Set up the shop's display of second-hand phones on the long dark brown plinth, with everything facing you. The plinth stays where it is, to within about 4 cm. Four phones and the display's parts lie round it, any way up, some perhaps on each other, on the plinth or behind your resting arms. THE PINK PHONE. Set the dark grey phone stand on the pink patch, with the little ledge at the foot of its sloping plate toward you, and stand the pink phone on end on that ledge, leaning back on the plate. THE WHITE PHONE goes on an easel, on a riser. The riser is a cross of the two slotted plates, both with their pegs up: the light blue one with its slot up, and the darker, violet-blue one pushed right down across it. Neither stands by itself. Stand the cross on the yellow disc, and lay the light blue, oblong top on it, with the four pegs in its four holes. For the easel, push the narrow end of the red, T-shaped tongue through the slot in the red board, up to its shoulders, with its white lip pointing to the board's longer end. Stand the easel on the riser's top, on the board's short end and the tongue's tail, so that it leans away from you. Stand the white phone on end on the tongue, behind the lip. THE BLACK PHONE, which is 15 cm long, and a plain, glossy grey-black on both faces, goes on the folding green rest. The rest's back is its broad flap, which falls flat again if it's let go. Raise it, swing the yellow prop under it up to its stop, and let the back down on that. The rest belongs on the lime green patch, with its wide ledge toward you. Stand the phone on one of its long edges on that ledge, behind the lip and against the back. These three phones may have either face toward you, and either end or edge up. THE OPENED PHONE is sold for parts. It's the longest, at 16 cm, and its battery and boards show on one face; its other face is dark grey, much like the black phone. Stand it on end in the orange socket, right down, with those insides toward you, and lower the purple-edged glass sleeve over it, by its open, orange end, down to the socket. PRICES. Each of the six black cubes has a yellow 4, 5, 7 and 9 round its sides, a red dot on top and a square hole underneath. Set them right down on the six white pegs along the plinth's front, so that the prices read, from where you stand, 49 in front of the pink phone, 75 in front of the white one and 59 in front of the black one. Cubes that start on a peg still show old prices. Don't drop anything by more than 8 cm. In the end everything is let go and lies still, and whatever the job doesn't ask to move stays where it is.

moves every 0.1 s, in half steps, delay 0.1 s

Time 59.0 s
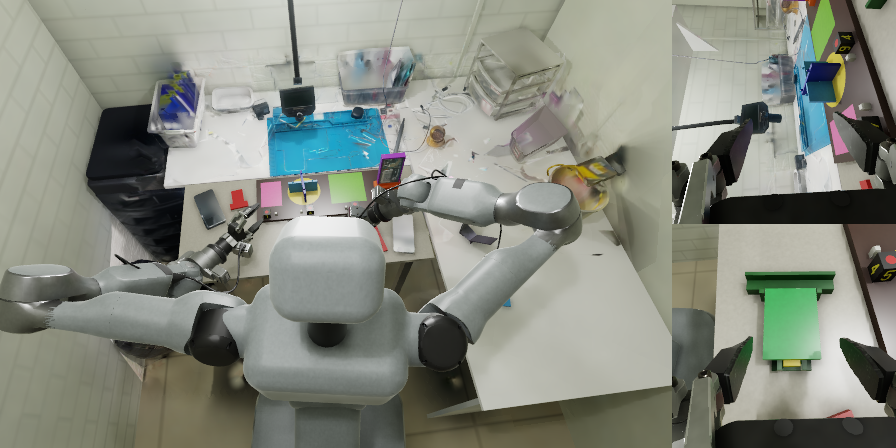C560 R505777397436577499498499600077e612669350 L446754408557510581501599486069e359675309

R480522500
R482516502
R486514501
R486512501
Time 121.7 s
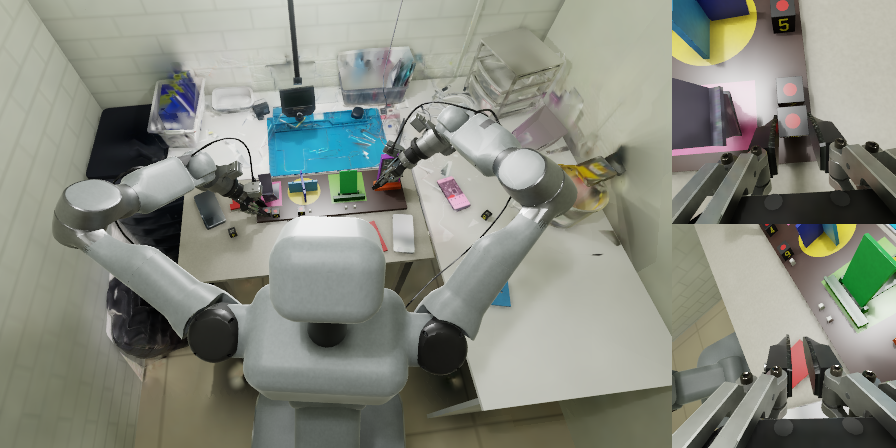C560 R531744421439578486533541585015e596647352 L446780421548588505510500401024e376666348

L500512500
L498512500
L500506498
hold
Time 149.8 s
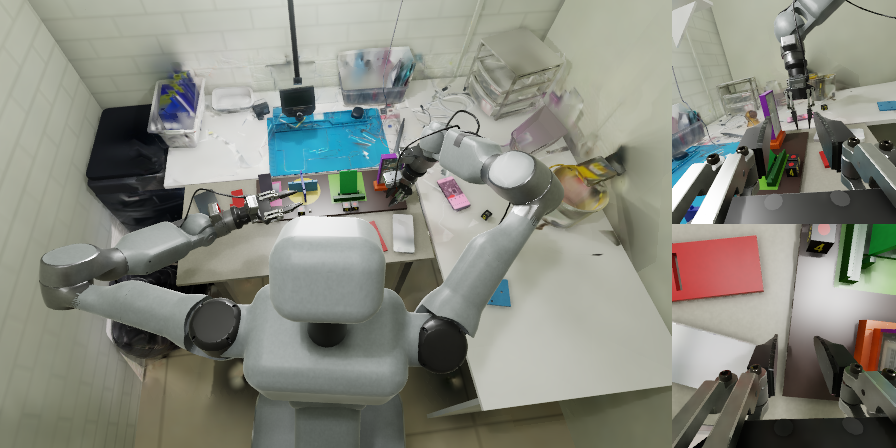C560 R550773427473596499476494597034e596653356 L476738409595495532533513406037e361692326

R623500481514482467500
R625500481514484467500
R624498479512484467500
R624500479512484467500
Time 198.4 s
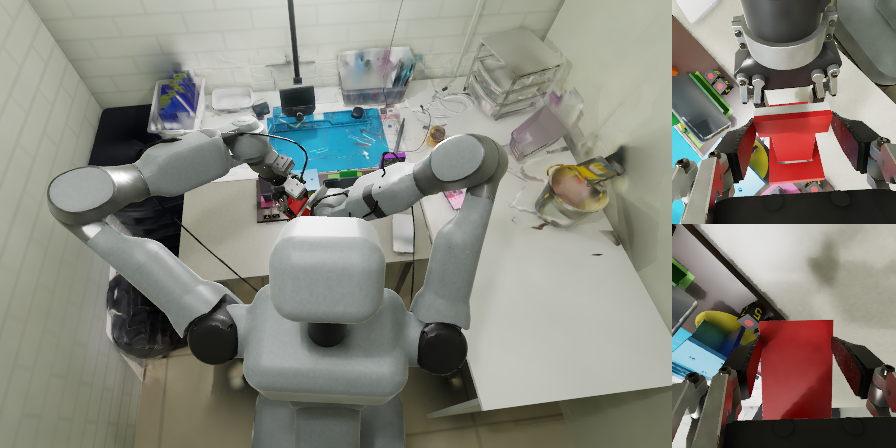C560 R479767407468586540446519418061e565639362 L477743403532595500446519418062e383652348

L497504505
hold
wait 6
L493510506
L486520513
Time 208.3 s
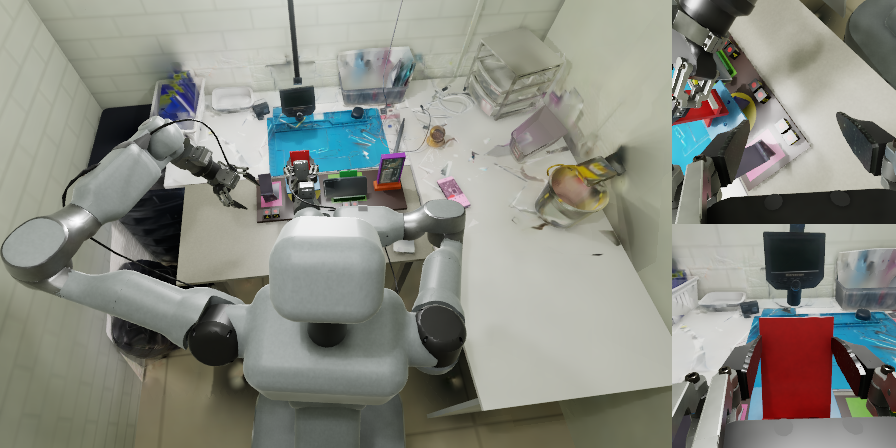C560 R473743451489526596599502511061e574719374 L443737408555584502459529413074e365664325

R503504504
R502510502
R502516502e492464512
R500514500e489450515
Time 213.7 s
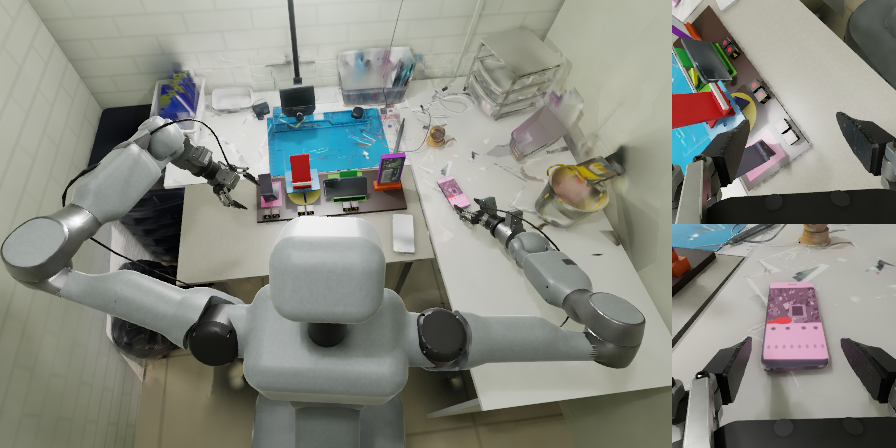C560 R613780433470549582594501534079e636693296 L443737408555584502459529413074e365664325

R488522529
R494520522
R497516517
R499512515
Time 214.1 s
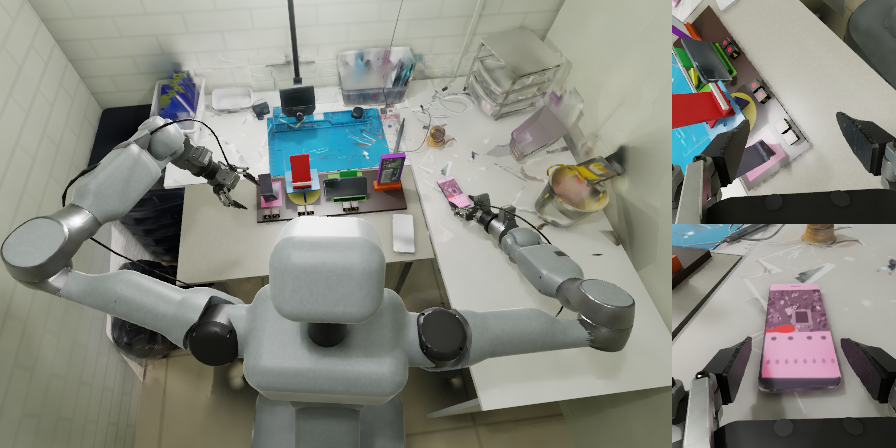C560 R610784438469549582594501535079e636694303 L443737408555584502459529413074e365664325

R498510513
R498508511
R498508511e497490523
R498508513e495490526
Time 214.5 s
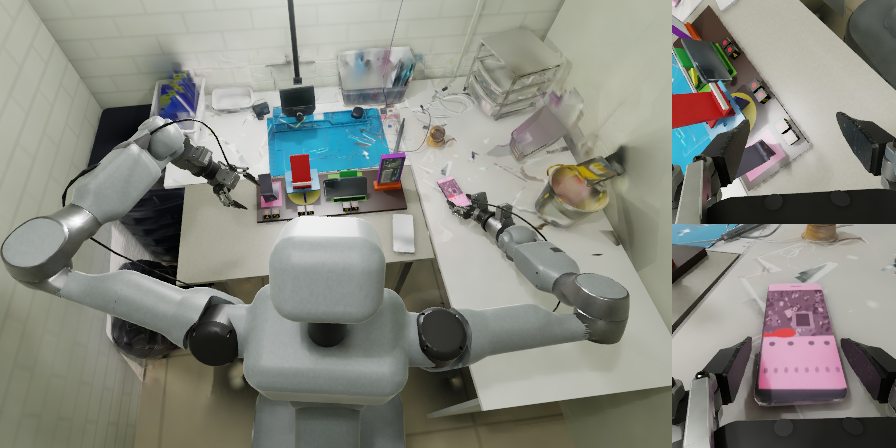C560 R609786441469549581594501535079e635694307 L443737408555584502459529413074e365664325

R500504512
R504500507
R502498502
hold
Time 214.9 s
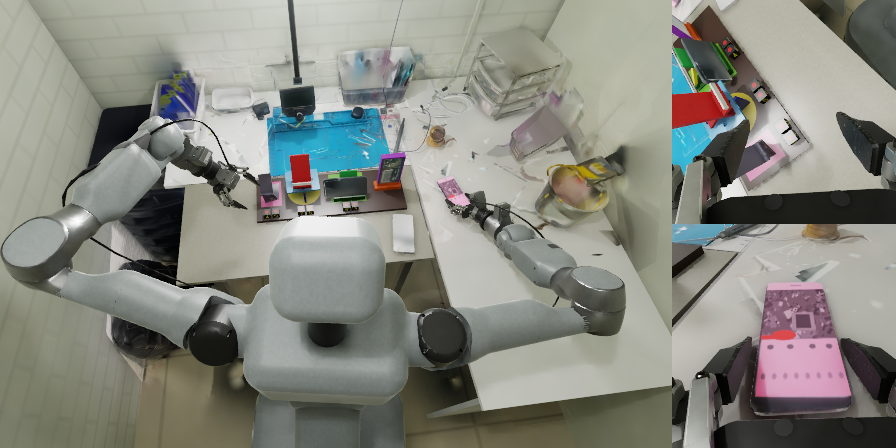C560 R609787442470549581594501535079e635693310 L443737408555584502459529413074e365664325

hold
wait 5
R500500500500500498460 L500500500500500500507
R500500500500500500460 L500500500500500500507
R500500500500500500460 L500500500500500500505
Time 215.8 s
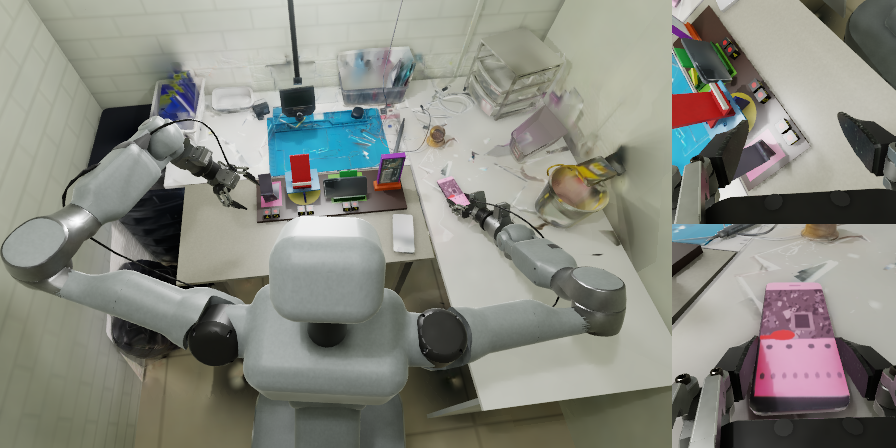C560 R609787442470550581594500535067e635693310 L443737408555584502459529413077e365664325

R500500502500500500460
R502500502500500500460
R502500502500500500460
hold
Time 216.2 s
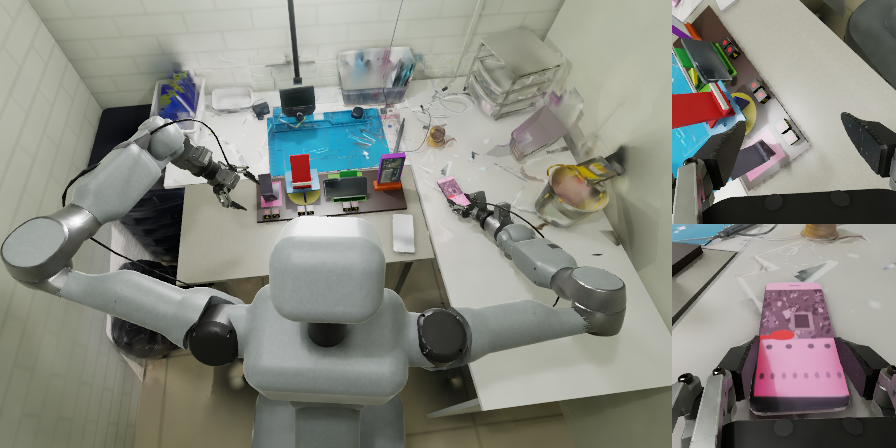C560 R609787442470550581594500534066e635693310 L443737408555584502459529413080e366664325

R498478500 L518494509505504505500
R498456500 L534490518512508510500
R471434486508496500490 L565480530522516518500
R439426470516490499490 L583476538527522523500
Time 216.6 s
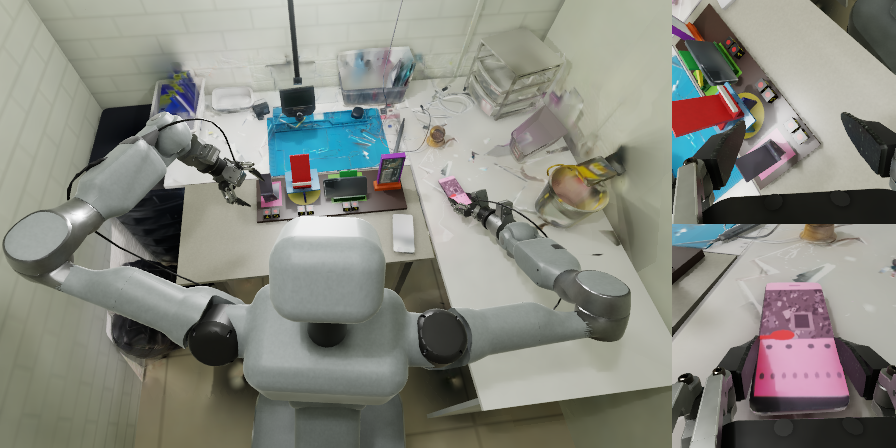C560 R609782441470550581594500535066e635692306 L448735411550586506455532417080e369660328

R402442451518484498490 L601470543530526527500
R384450444522482498490 L601472547532526526500
R372458444524482499490 L599472543532526526500
R371462447522482500490 L594474540530524525500
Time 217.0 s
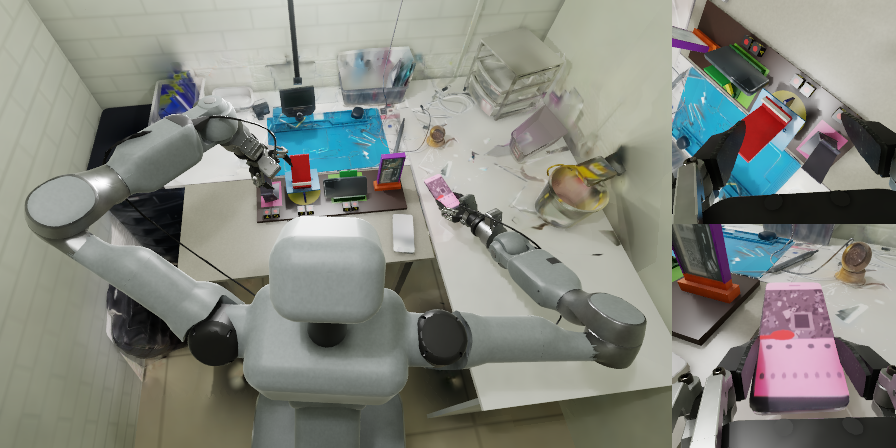C560 R591771432463539584590491543066e636692295 L467729422536591519435539435080e382646339

R368464453520482500490 L573480530522518518500
R369460459522484500490 L552486524515512513500
R366462464520486500490 L524492516507506507500
R363462469520486500490 L509496504
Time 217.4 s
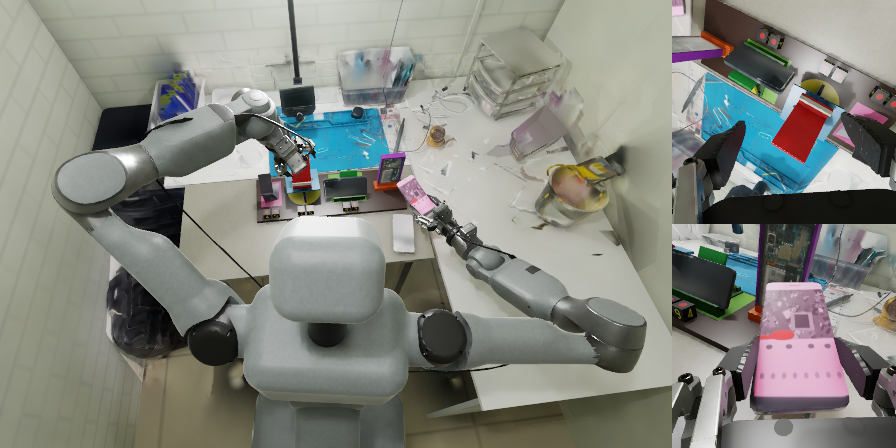C560 R566764423455526585584481550066e636693294 L480725427527592529423539449080e394637346

R362460475520486500490
R365460479519488502490
R366458484519490502490
R365460489516490501490e475498617
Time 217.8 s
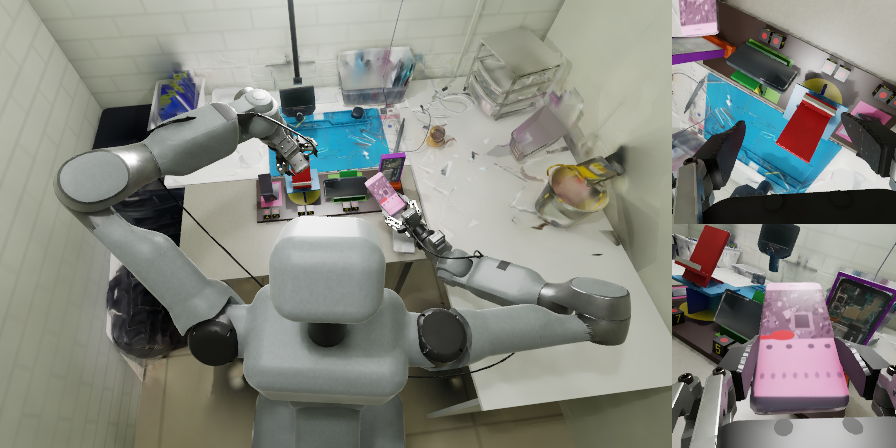C560 R540755420449513585580472552066e635693309 L481725428527592529423539450080e395637347

R365458497516490501490e461498630
R368454502516492501490
R372456512517494503490
R371454516517494503490
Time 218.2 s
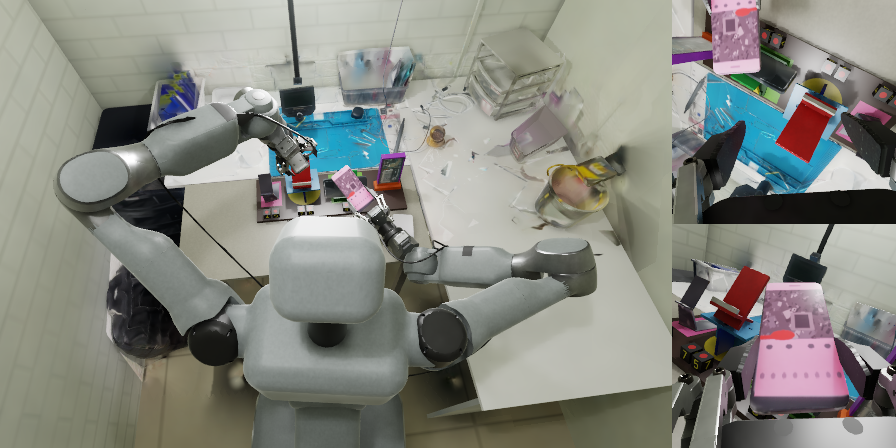C560 R514747421445503584578466552066e626694334 L481725428527592529423539450080e395637347

R380456531515496503490e416502617
R388456539513496503490e410494608
R413462534511496502490
R440470528508498500490
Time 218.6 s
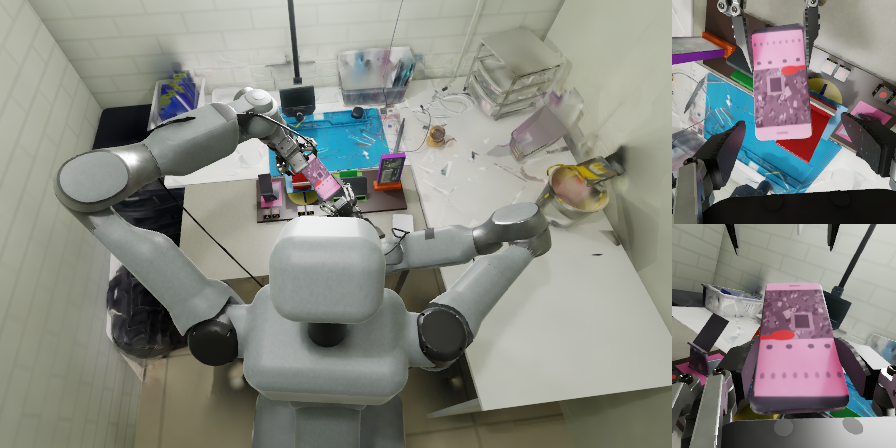C560 R490739426443494582577463551066e611696356 L481725428527592529423539450080e395637347

R473484518
R491490508e486492511
R501496504e493492506
R498494500
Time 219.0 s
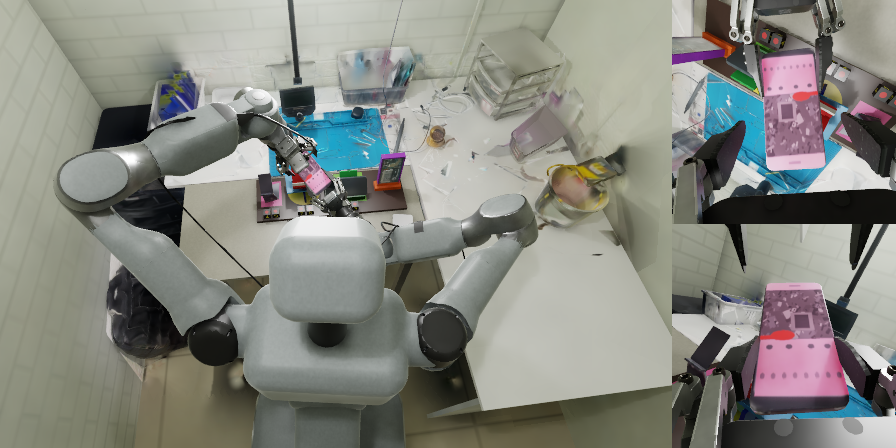C560 R484737429443492581577462551066e605695361 L481725428527592529423539450080e395637347

R500496502
R500494500
R500496500
hold
hold
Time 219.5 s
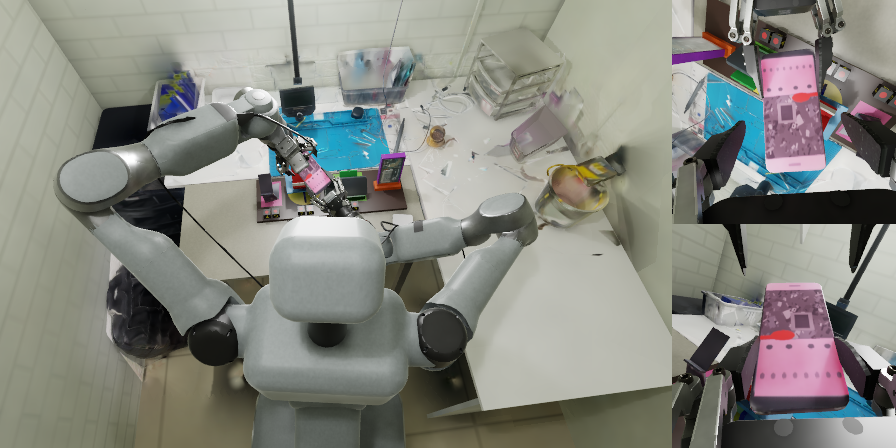C560 R484736429442492581577462551066e605695361 L481725428527592529423539450080e395637347

hold
L504520507
L508534511
L508538509498502502500
L506528507
L506522507
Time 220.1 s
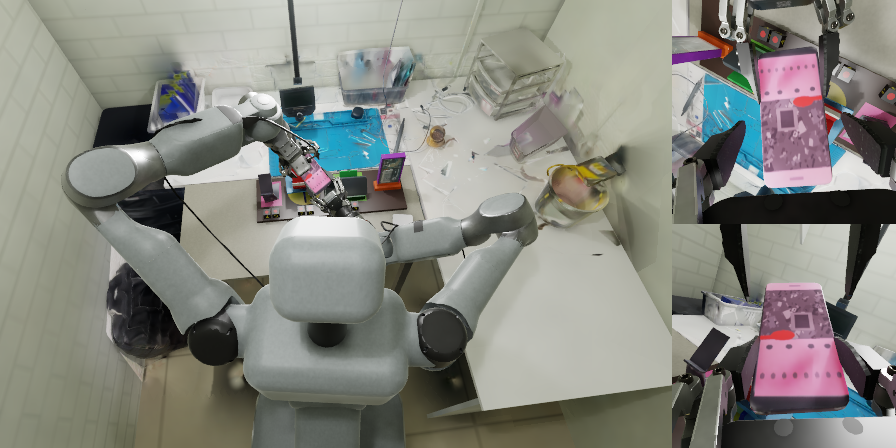C560 R484736429442492581577462551066e605695361 L482730430527592529422539451080e396638350

L505520505
L503518504
L503516504
L503516505
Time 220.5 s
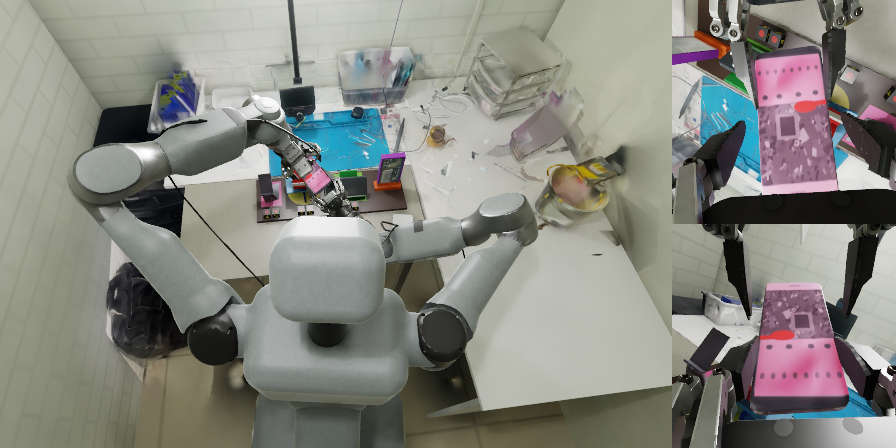C560 R484736429442492581577462551066e605695361 L483734431527592529422539451080e398639352

L503516505
L501514504
L500508502
hold
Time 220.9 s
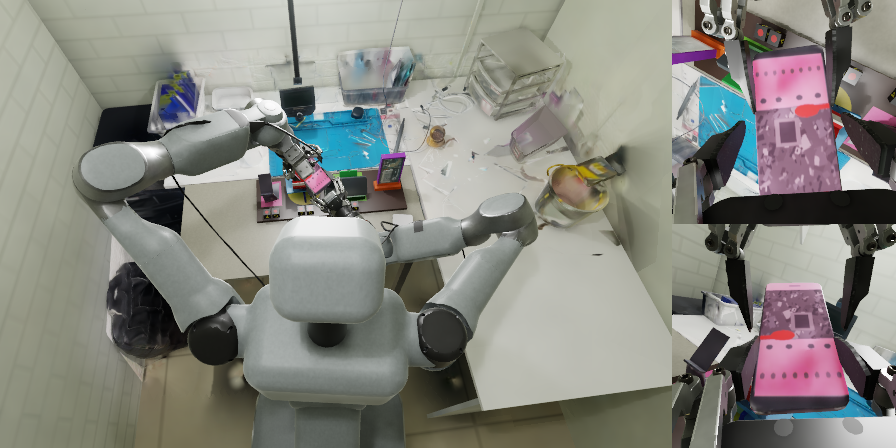C560 R484736429442492581577462551066e605695361 L484737431527592529422539451080e399640353

hold
hold
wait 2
L500500500500500500460
L500500500500500500460
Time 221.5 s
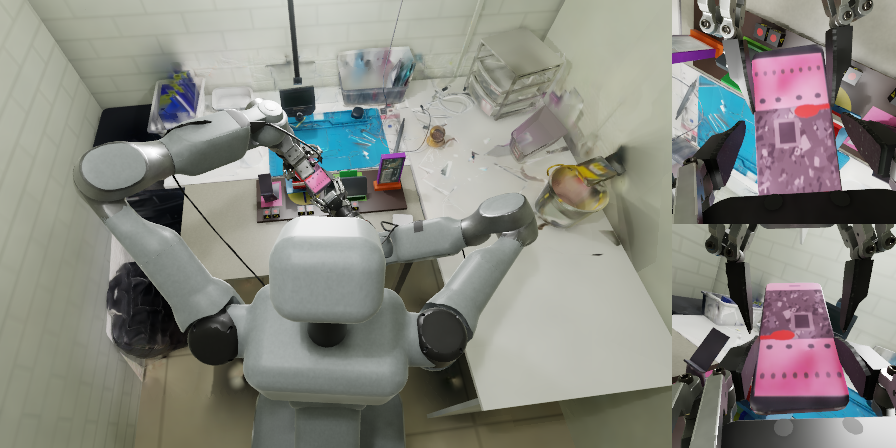C560 R484736429442492581577462551066e605695361 L484737431527592529422538451075e399640353

L500500500500500500460
L500498500500500500460
L500498500500500500460
L500500500500500500460
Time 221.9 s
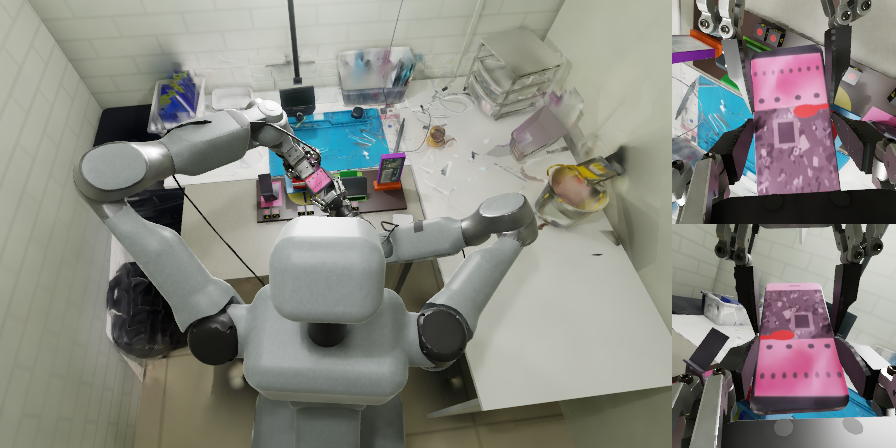C560 R484736429443492581577462551066e605695361 L484737431527592529422538451066e399640353

hold
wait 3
R500498500500500500514
R500498500500500500514
R500500500500500500512
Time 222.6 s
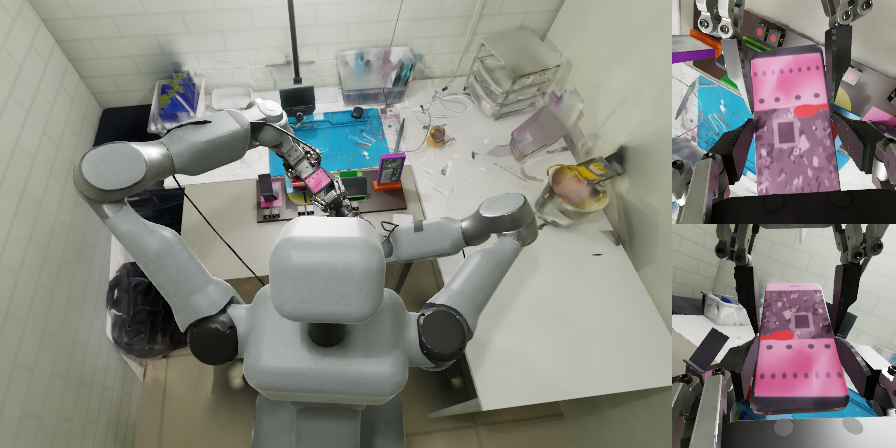C560 R484736429442492581577461551071e605695361 L484737431527592529422538450066e399640353

hold
hold
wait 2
R510502488
R519504474
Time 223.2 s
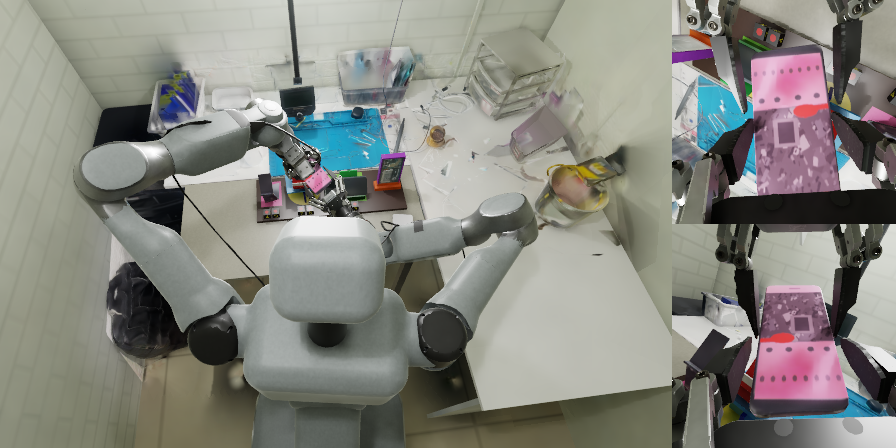C560 R484736429442491581577461551079e606695361 L484737431527592529422538450066e399640353

R528506458
R533508450
R530508455e517488484 L478502504504504509490
R525508460e510486490 L457506511506510517490
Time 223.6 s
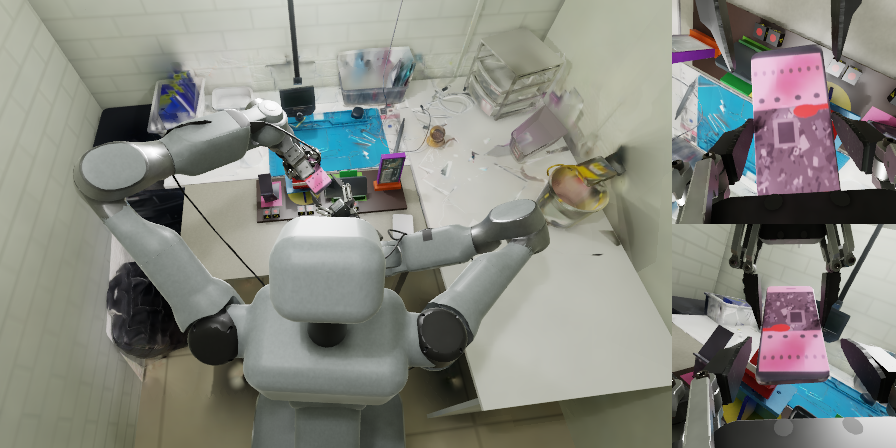C560 R490736421443491581577462550079e610694356 L483737432526592529421538451066e399640353

R512502477 L428514517510518531490
R505502493 L403518526516524540490
L393524526519526543490
L388530529521526545490
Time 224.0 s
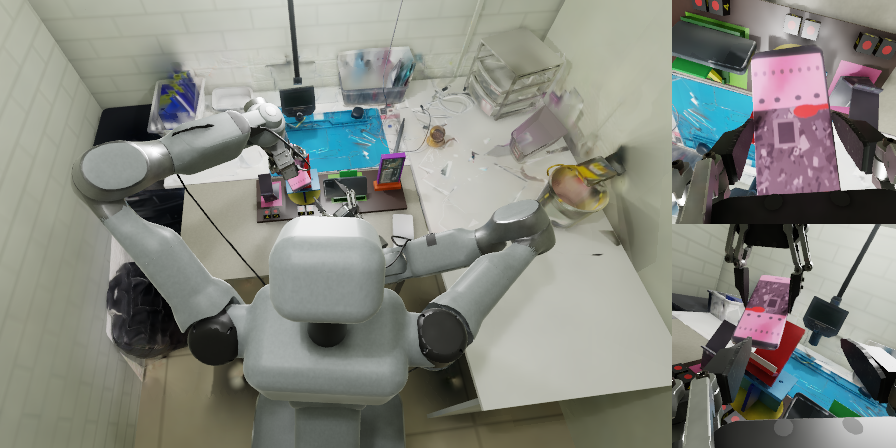C560 R492737417443492581577462551079e612693355 L467740437509593536408521467066e399638352

L392538532526524538490
Re490492510 L397544533529520533490
Re490490510 L437554511518510519490
L478560490507504505490
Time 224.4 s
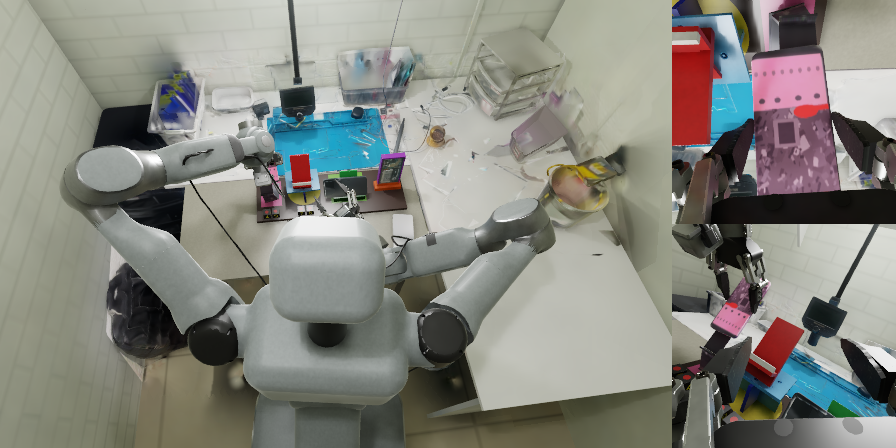C560 R493737418443492582577462550079e611692355 L446746446492583555401501484066e396638349

L496538491
L496516491
hold
hold
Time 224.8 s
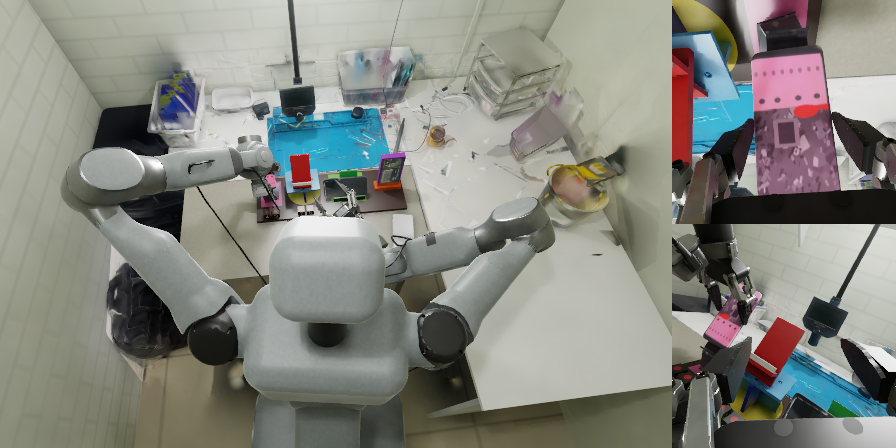C560 R493737417443492581577461551079e611691356 L444752444492582556401500485066e395640351

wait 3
L501508496494502501490
L501516494490502502490
L501516496490500502490
L502510498494500501490
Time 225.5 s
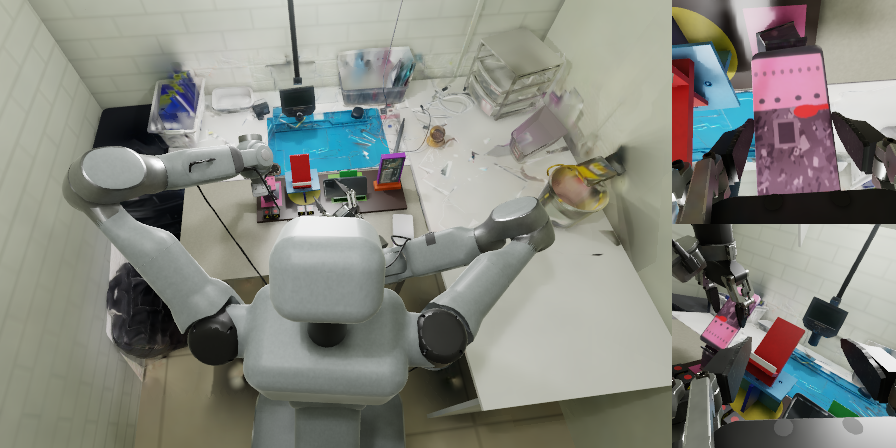C560 R493737417443492581577461551079e611691356 L444754443492584553401499486066e396641351

L500510498
L499514496
L499516496
L501516496
